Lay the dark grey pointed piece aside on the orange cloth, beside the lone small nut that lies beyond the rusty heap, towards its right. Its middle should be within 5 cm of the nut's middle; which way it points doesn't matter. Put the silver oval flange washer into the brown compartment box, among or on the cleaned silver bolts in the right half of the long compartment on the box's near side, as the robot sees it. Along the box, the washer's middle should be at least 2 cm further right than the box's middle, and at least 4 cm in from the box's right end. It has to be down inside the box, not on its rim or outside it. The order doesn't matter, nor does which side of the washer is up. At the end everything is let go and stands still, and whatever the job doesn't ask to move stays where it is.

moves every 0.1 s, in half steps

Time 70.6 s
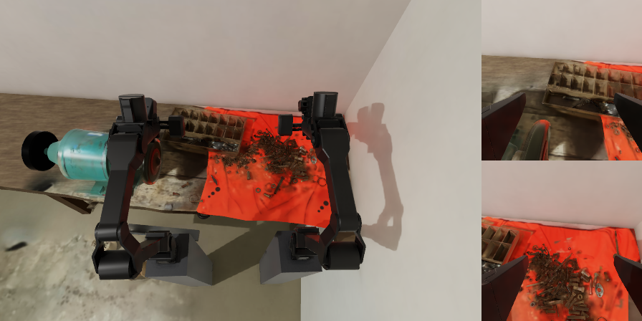C561 R553661376497565576600501503086 L436660375499564577600500501087

R504512501496500499460
R511522501491500499460
R513528500487500500464
R513528500488500502486
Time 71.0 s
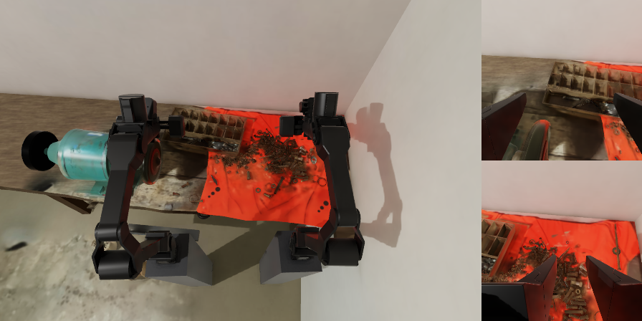C561 R555665376497570572600501503032 L436660375499564577600500500086

R511524501490500501506
R511524501489500499500
R511526501489500499500
R511526501489500499500
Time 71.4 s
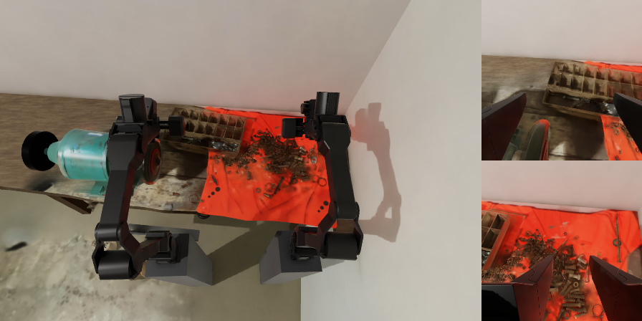C561 R557670377497575566600502502036 L436660375499564577600500500086

R513526500489502499500
R513528500487502500500
R513528500487500500500
R511522501489500499500
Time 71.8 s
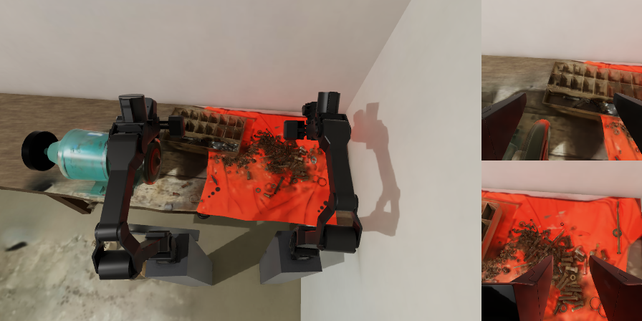C561 R559676377498580559600502501036 L436660375499564577600500500086

R511522502492500501500
R513526500490500501500
R513528500487500500500
R511528501487500500500
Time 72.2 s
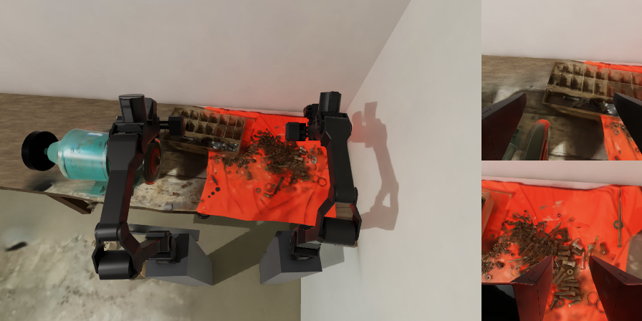C561 R562681377498585553600502501036 L436660375499564577600500500086

R511526502489500499500
R511526501489500499500
R511522501491500499500
R511524501490500501500
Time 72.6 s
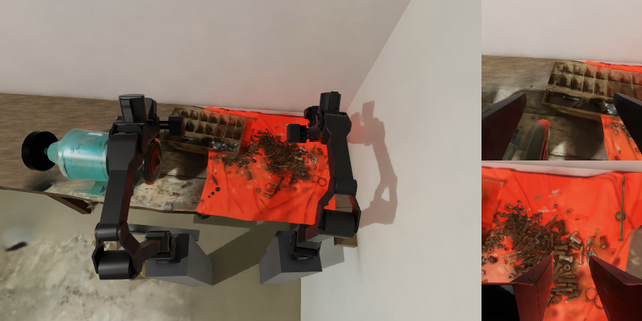C561 R564686377498588547600502500036 L436660375499564577600500500086

R511524502490500501500
R513526502489502499500
R513526500489502499500
R513526502487500500500
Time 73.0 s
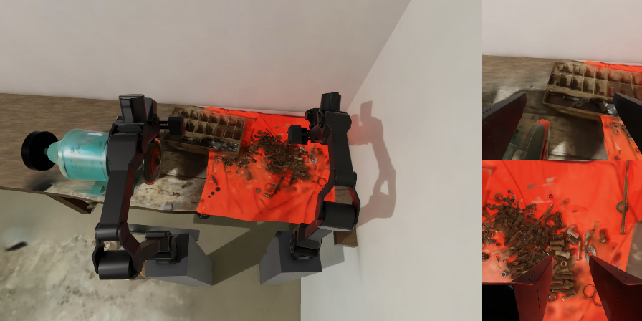C561 R566692377498592540600503499036 L436660375499564577600500500086

R513526500487500500500
R511524501489500499500
R511524501492500501500
R511522502490500501500
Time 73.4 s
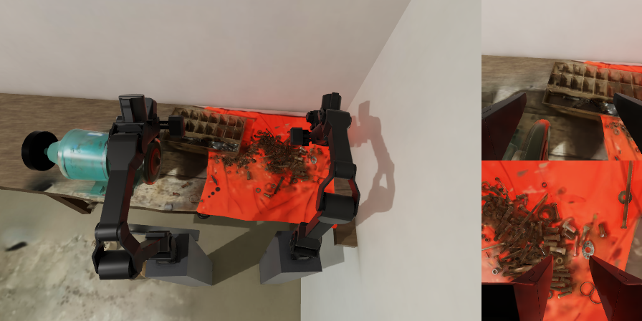C561 R568697377498595532600503498036 L436660375499564577600500500086

R513526502489500499500
R511526502489500499500
R511526501489500499500
R513526500487500500500
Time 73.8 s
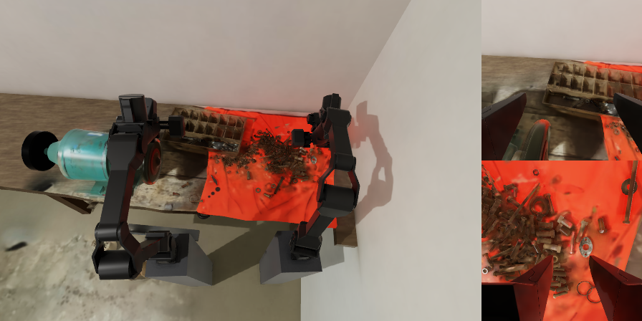C561 R570701377498597526600503498036 L436660375499564577600500500086

R513524500489500499500
R511522502490500501500
R513524502489502499500
R513526500489500499500
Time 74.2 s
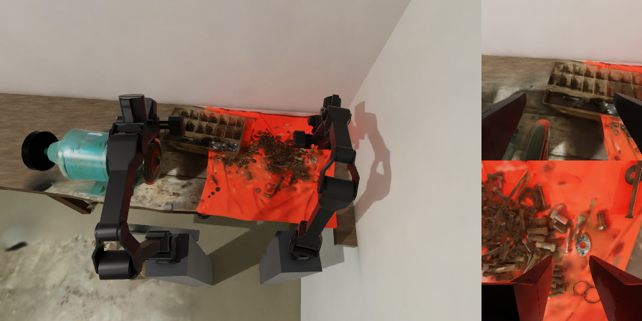C561 R573707377498599517600503497036 L436660375499564577600500500086

R511524501491500499500
R511522501490500501500
R511518502492500501500
R509516501492500501500
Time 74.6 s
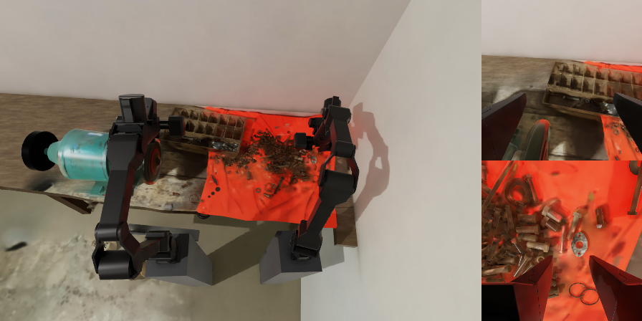C561 R575712378498599510600503497036 L436660375499564577600500500086

R507514502494500500500
R506512500
R504510501496500499500
R504510501
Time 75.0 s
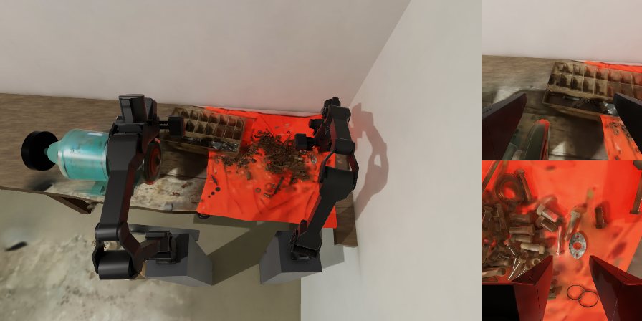C561 R576714378498600507600503497036 L436660375499564577600500500086

R507510502496500499500
R505510503496500499500
R504510501
R504506501496500501500
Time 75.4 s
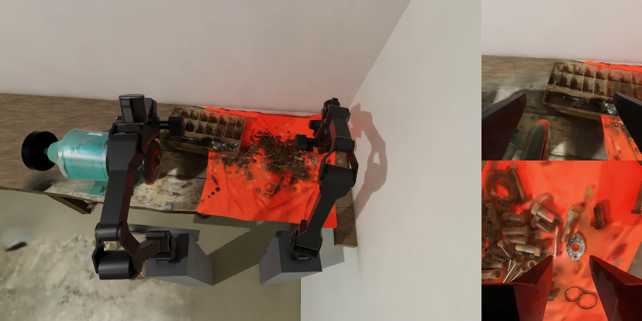C561 R577716378498600504600502496036 L436660375499564577600500500086

R504508501
R504506501496500499500
R504508501
R503506501497500499500
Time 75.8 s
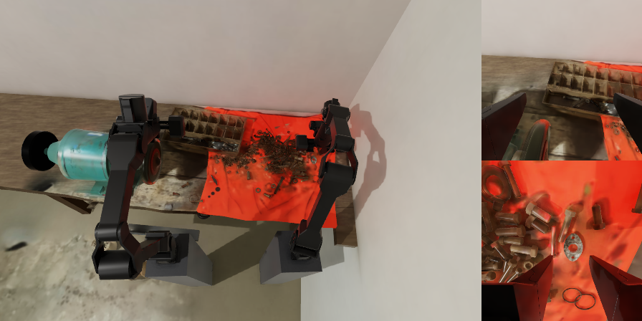C561 R578718378498600501600502496036 L436660375499564577600500500086

R503508501
R504508501496500501500
R506508500
R504506501496500501500
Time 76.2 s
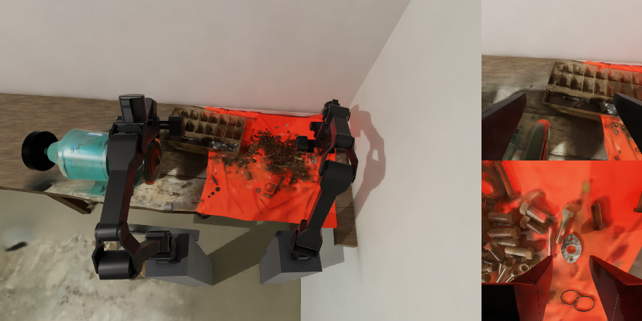C561 R579720378498600498600502496036 L436660375499564577600500500086

R503504501
hold
hold
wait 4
R499502498
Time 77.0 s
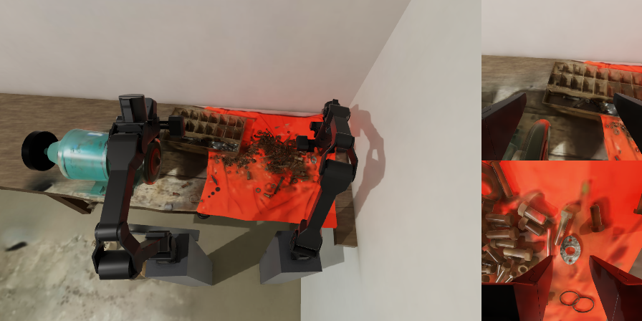C561 R579720378497600497600502496036 L436660375499564577600500500086

R501506496
R501510496
R501510497
R503510495
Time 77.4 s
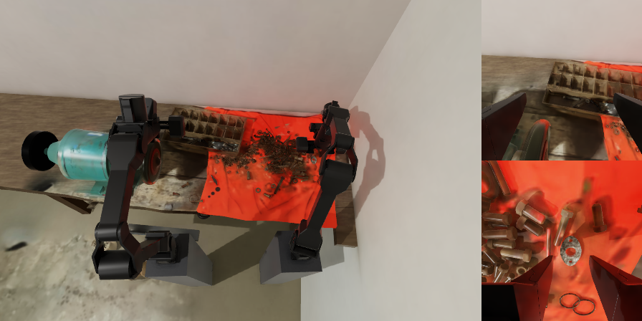C561 R579722377497600498600502496036 L436660375499564577600500500086

R503510495
R503510495
R501508496
R503510495
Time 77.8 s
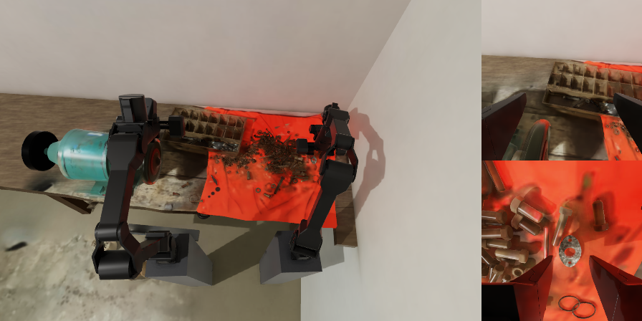C561 R579723377497600498600502496036 L436660375499564577600500500086

R501508496
R501508496
R501508496
R501506497
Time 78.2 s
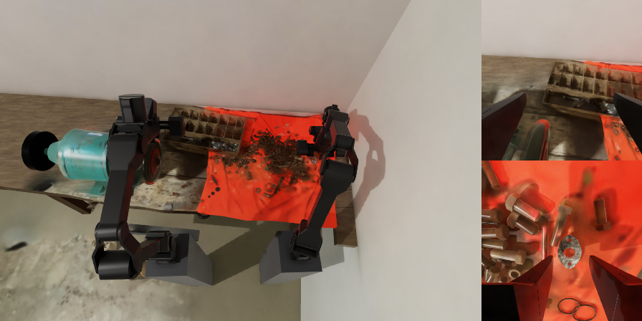C561 R579725376497600498600503496036 L436660375499564577600500500086

R502508499
R501510497
R500510500
R499510498
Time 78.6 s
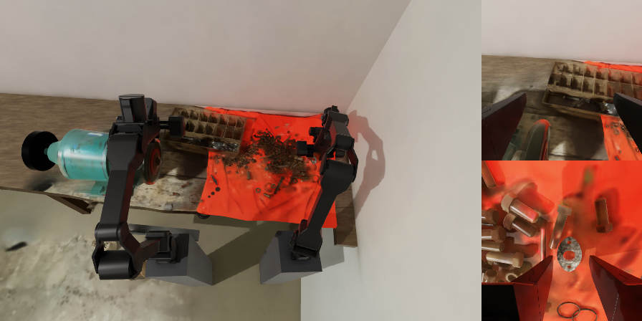C561 R580726376497600498600502496036 L436660375499564577600500500086

R499510498
R501512497
R500510500
R500510500
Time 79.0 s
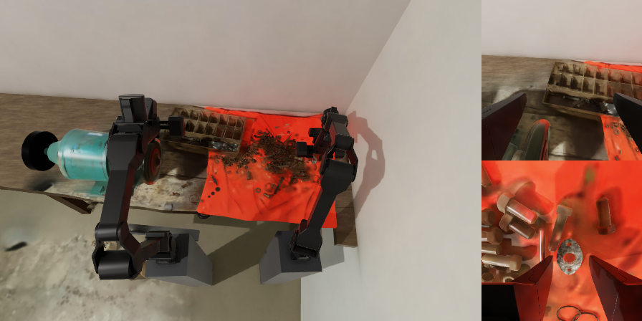C561 R580728376498600498600502496036 L436660375499564577600500500086

R500500500
R500500500
hold
hold
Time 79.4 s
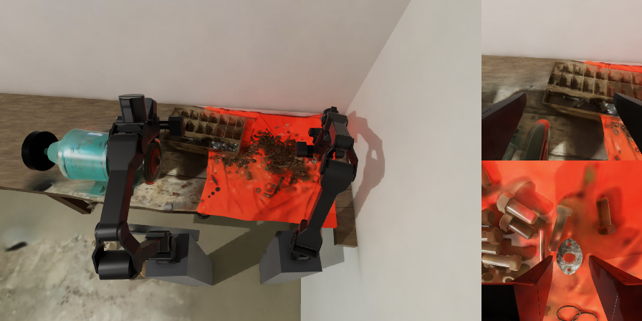C561 R580728376498600498600502496036 L436660375499564577600500500086

hold
R500504500
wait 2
R500504500
R502504499
hold
R501502502502500499478
R500504500502500499478
R497504499500500500490
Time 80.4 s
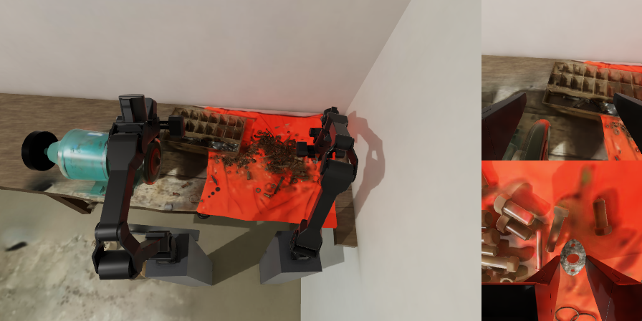C561 R580728376499600498600501496022 L436660375499564577600500500086

R497504499498500501493
R497502499498500501493
R497504499499500503493
R499488498
